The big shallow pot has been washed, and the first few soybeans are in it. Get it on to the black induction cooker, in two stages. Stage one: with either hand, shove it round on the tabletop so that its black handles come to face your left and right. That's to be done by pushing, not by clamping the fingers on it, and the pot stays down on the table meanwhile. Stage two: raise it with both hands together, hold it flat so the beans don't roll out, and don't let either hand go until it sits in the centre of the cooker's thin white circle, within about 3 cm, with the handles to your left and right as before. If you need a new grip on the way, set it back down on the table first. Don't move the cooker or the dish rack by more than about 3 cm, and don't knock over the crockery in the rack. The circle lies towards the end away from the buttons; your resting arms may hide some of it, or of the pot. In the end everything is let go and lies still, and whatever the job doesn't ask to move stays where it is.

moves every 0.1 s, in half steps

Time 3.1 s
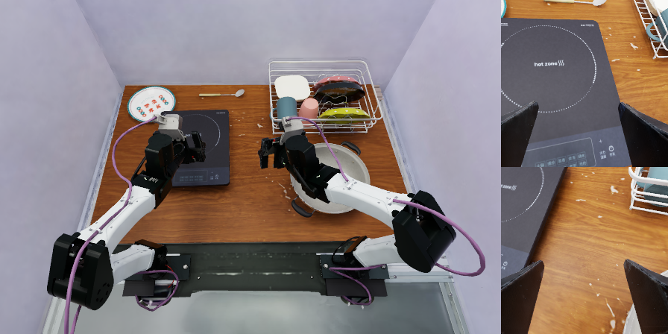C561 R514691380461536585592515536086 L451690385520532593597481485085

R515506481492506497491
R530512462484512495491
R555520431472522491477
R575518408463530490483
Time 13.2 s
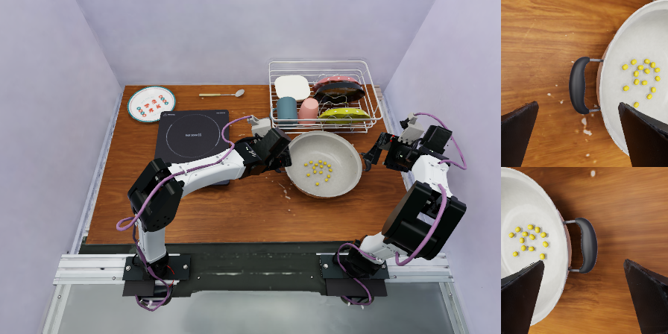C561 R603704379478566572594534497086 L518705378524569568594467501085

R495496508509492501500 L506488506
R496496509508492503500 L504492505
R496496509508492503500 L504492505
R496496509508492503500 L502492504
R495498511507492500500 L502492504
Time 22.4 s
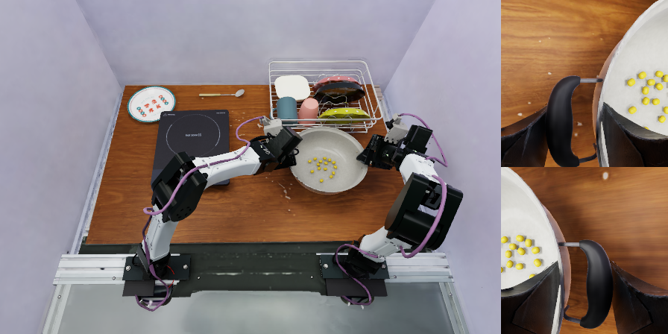C561 R597711384476567571594534500047 L528713383526571566594465501047

R497480512508498503490 L479468503508494505490
R497480512508498503490 L479468503508494505490
R497480512508498503490 L479468503508494505490
R497482512508498503490 L479468503508494505490
R497482512508498503490 L479468503508494505490
R495482511508498503490 L478470505507494504490
R496484509508498503490 L481472504506494506490
R499490509506500502490 L483480503504496505490
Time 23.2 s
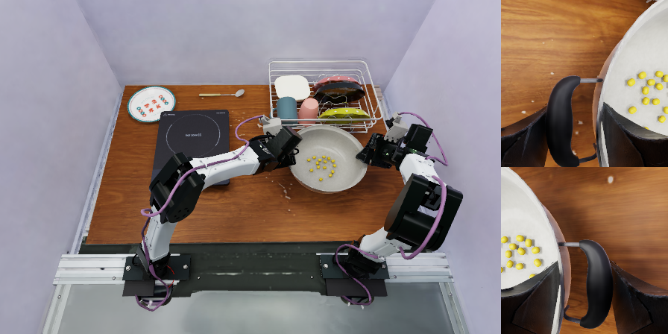C561 R596710385474565571594535502047 L527711383525570567594466501047

R504494508 L491486503
R504494508 L491488503
R504494508 L491488503
R484476506 L472470503
R465458506 L451454501
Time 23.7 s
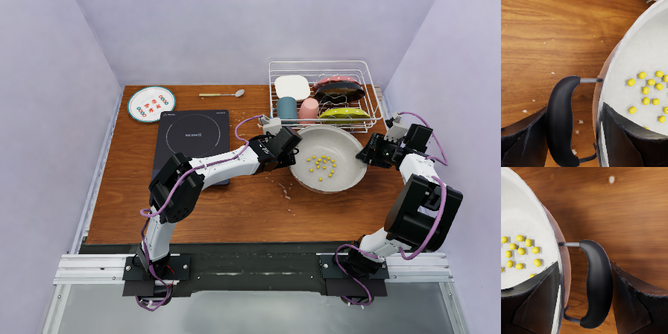C561 R595709385474565571593535502047 L526710383524570567594466501047

R442446505 L428440501
R427440505 L413440501
R428452503 L415452499
R429472499 L415474499
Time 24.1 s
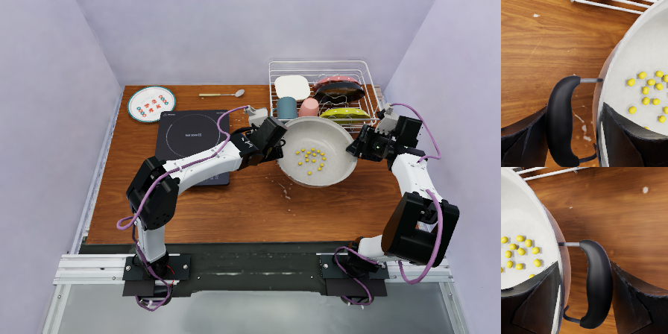C561 R584699386472562573593536504047 L515699383523568569594467502047

R427490498496504495490 L413490498
R428500496496506495490 L415502499
R427506495496506495490 L412506500
R427510495498508496490 L412510502
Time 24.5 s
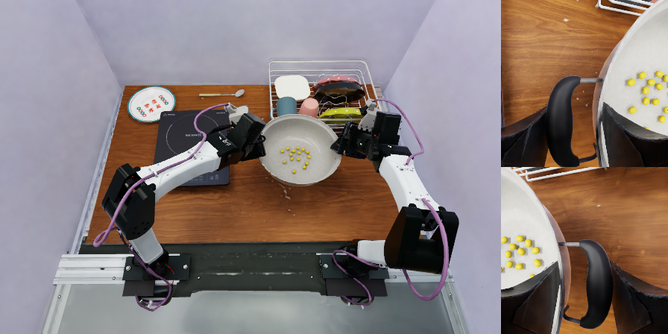C561 R568695385472563572593536505047 L500696382522569569594467503047

R431516496498508496490 L414514503
R429522499498508496490 L414516508
R427522505501508496490 L413516512
R430520509502508497490 L415514516
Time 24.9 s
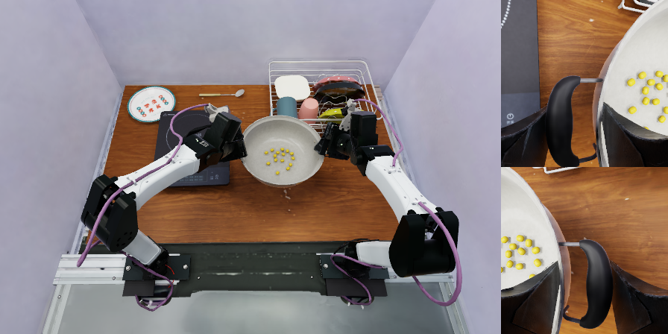C561 R555695384472565571593536504047 L486696381523570567594466503047

R427518517503508495490 L412512521
R426520526503506495490 L412512528
R428520534503506495490 L413514534
R428518544503506495490 L410512542
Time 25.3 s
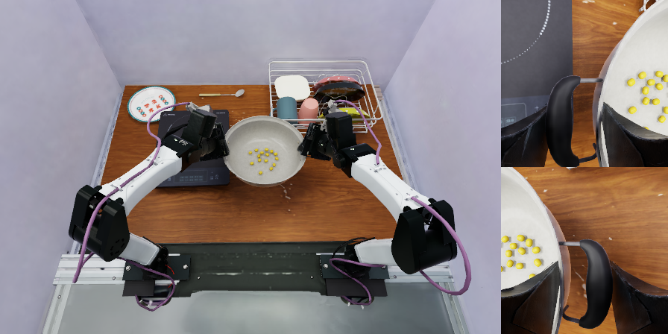C561 R541696384472565571593536503047 L473697382524572566594467502047

R427512550504506493490 L412508547508500498490
R428508551506506494490 L413504548508500498490
R428508555506506494490 L414502554510500499490
R430510559506506494490 L416500559510500499490
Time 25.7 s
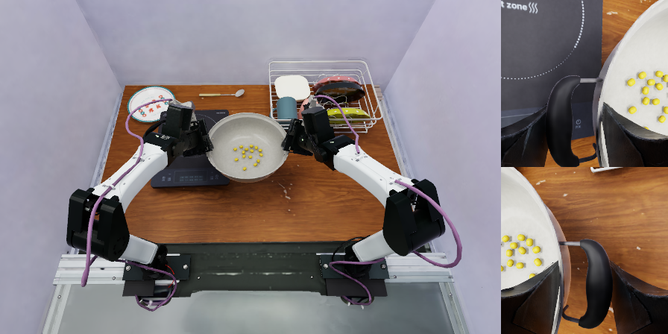C561 R528697389472565570593536504047 L459698386524572565594466503047

R433510562506506494490 L419500562510500499490
R433510566506508494490 L421500570510502499490
R436512568506510494490 L422500578510504499490
R442512570506510494490 L427500582510504499490
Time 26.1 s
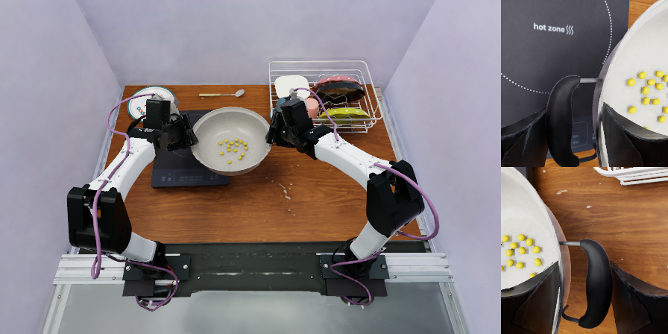C561 R515697396471565570593536506047 L446698392523572566594466505047

R441512569506510494490 L427500582510504499490
R441512569504510493490 L427500579510504499490
R442514567504510493490 L427500579508504498490
R438516565504510493490 L425502578507504500490
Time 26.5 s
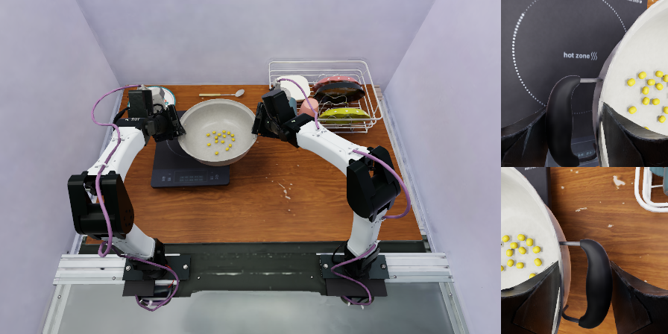C561 R504696405471565571593536506046 L435697401523571567594466504047

R438518562504512493490 L423504577507506500490
R441520561503510492490 L426504573507504500490
R438522562503510492490 L424506572506504499490
R438524562503510492490 L424508572506504499490
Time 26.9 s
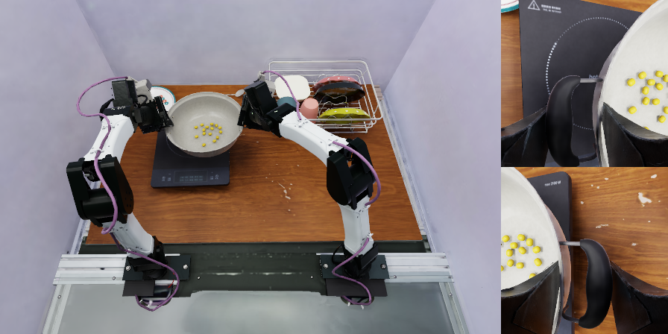C561 R494696412471564571593536506046 L425697408523571567594466504047

R440526559503510492490 L427510572506504499490
R450542551503510492490 L437528564507504497490
R462556540503510492490 L448540554507504497490
R474562533503510492490 L460546546507504497490
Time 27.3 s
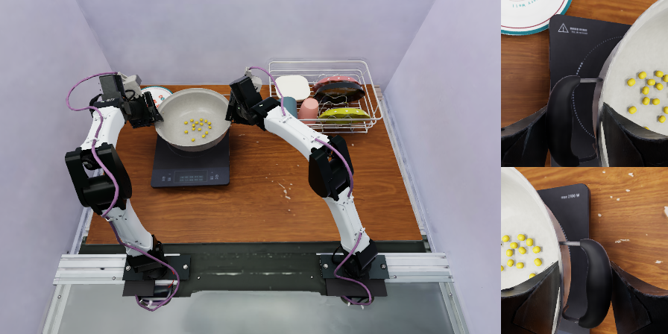C561 R483700419471565570593536506046 L414701415523572566594466505047

R483550530504510493490 L471536543508504498490
R492542531507510493490 L479526543511504498490
R499536528509510494490 L486518543514504500490
R501534527511510495490 L490516541516504498490
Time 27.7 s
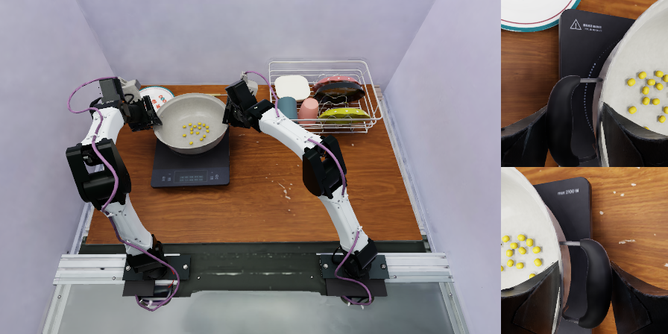C561 R480705420471567568593535505046 L412706416523573564594465506047

R502532525512510493490 L490514541516504498490
R502536525511510495490 L489518538517504499490
R502542525511510495490 L490522537514504500490
R504548524509510494490 L490528534514502500490
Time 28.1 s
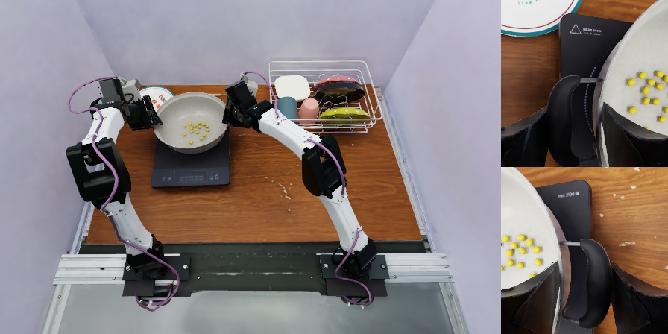C561 R480705420471566569593536505046 L412706417524572565594465504047

R503554521509510494490 L491534532513502499490
R504554519507508493490 L493538529511502498490
R505550518507510493490 L493532529510502499490
R505544518507508493490 L493526529510502499490
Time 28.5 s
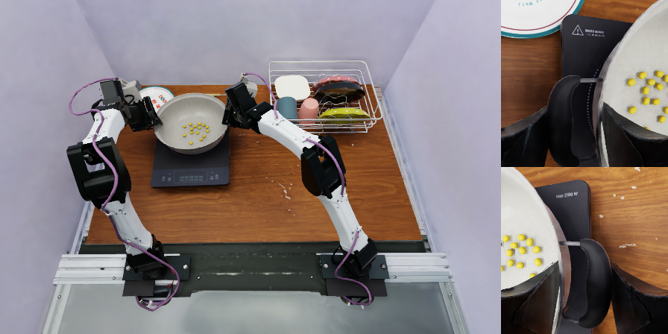C561 R480707421471566570593536505046 L411708418524572565594465504047

R505542518507508493490 L494524527510502499490
R506542516507508493490 L494524527510502499490
R506542516507508493490 L492524526510502499490
R506542516507508493490 L492524526510502499490
R506542516507508493490 L494524524508502498490
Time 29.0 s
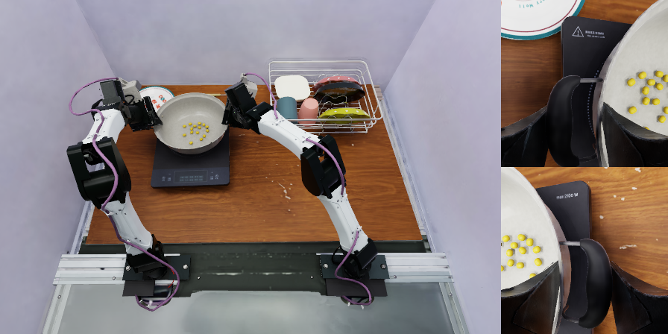C561 R480707421471565570593536505046 L411708418524571566594466504047

R506542516505508492490 L494524524508502498490
R507542514505508492490 L494524524508502498490
R507542514505508492490 L495524523508502498490
R507542514505508492490 L495524523508502498490
R507542514505508492490 L495524523508502498490
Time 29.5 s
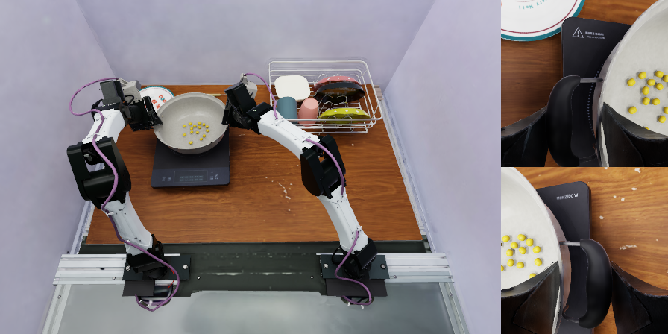C561 R480707421472565571593536505046 L411708418524571566594465503047

R507542514504508493490 L495522523508502498490
R507540514504508493490 L496522521508502498490
R508540513504508493490 L497522519506502499490
R508540513503508492490 L495522518506500499490
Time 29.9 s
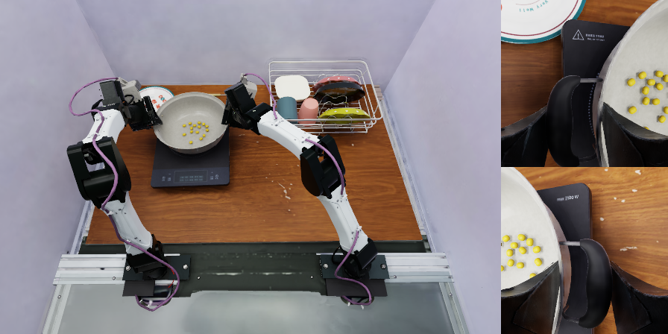C561 R480707421472564571593536505046 L411708419524571567594465503047

R510540511503508492490 L496522517506500499490
R510540511503508492490 L496522517
R510540511503508492538 L496522517506500499537
R510540511503508492538 L496522517506500499537
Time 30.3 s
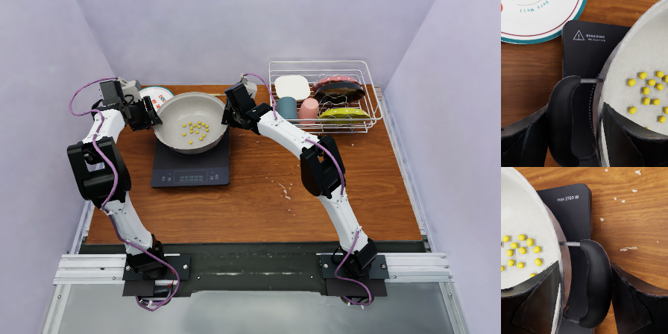C561 R479707422472563572593536505064 L410708419522570568594467504064

R510540511503508492535 L496522517506500499534
R513546506498504492500 L509524508503506492500
R516552498494502491500 L515528503499508490500
R515548495491500492500 L517526499498508489500
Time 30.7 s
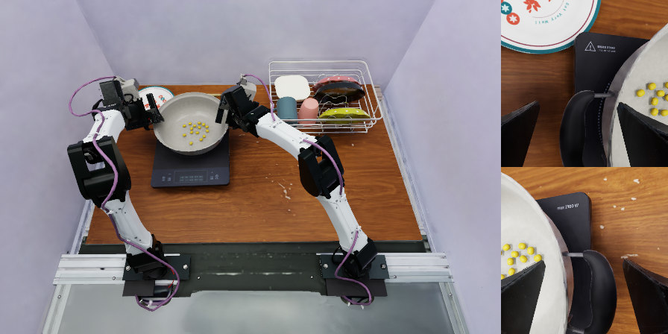C561 R479708423474561575593535503083 L408709421518569570595470505083

R511534495493500493500 L518520498498508489500
R513502494493500496500 L515494495499508490500
R517480492493500496500 L512474493499508490500
R523454491493500496500 L507448490499508490500
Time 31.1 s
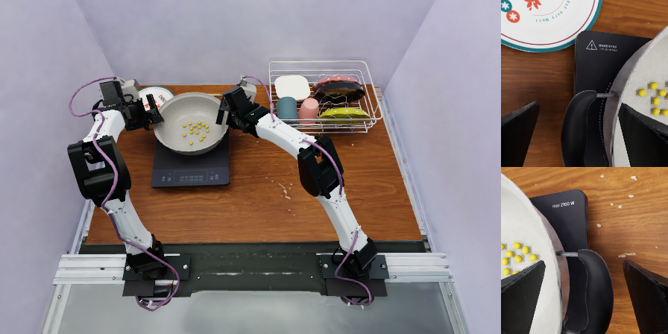C561 R480709423475562574594534503083 L407709421518570569595470506083

R523430487495498497500 L502424489499508490500
R531396475 L497392479502510489500
R540374461 L495376463502510489500
R549356444 L497374438500512488500
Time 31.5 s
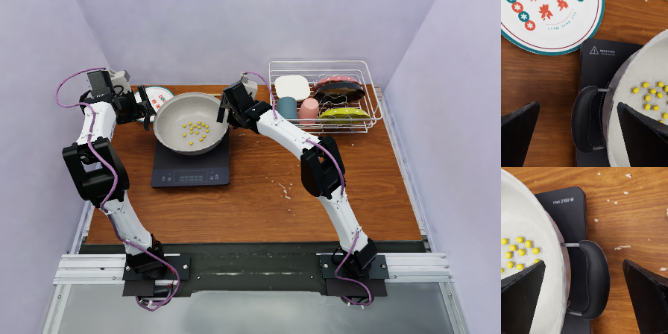C561 R482703420477565573595532502083 L402698420517571569595470508083

R540366454 L508398443502512489500
R541368445 L513398437502514489500
R533414457 L524428453503514488500
R529456464493498496500 L527448465502514487500
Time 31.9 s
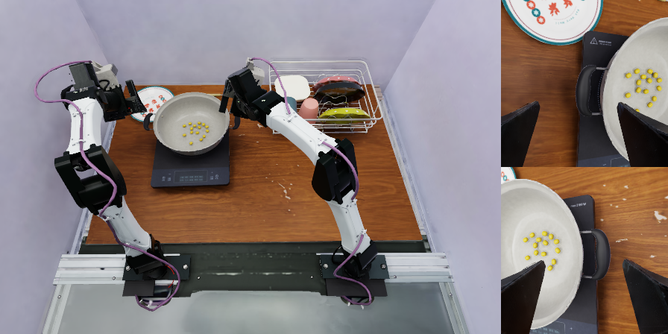C561 R485685417474561575593536503083 L399688414516571569595470508083

R525484473492498495500 L530464476503514488500
R521494478490498493500 L532468485505514489500
R519492482492498495500 L528466490507514490500
R517490482493498496500 L529464493507512490500
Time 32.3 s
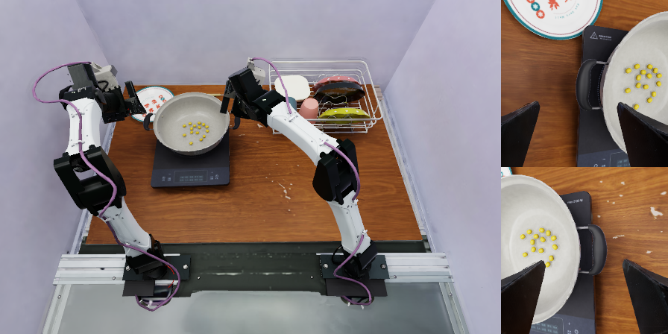C561 R486686415475562574594534503083 L400688413517572567595470508083

R515486484 L529464493507512490500
R514484485 L529464493508512488500
R514484485 L528464494509512489500
R514484485 L528464494509512489500
R514484485 L528464494509512489500
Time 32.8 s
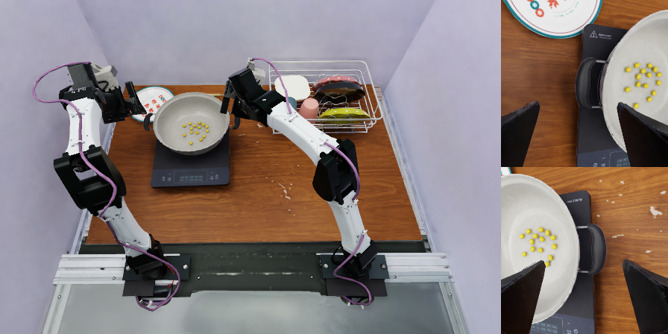C561 R486686415476563574594534502083 L400688412517572567595470508083

R514484485 L528464494509512489500
R512484486 L528464494509512489500
R508480488 L526464493508512491500
R504476493 L523466494508510491500
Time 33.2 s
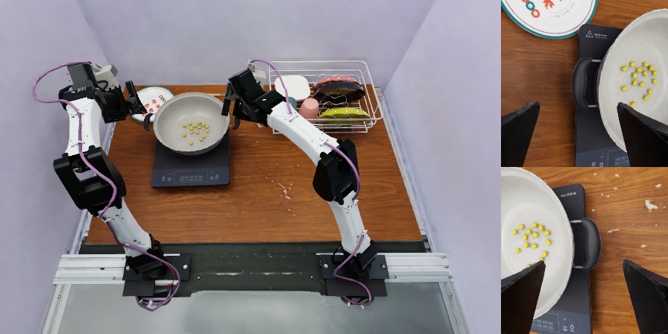C561 R487688414477565572595532501083 L401687412519571567595468506083

R502474497 L519470496507508493500
R502474497 L516478498504508493500
R499474497 L514482497504506493500
R499474497 L513484499503506495500
